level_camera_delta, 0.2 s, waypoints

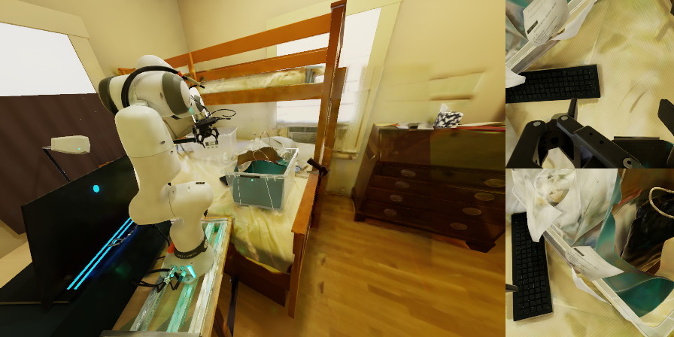R -303 296 945, 14 99 7, -84 16 -52, 88. Camera 661, -4 46 89, 100 8 0

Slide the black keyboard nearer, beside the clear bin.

R489578509514495483500
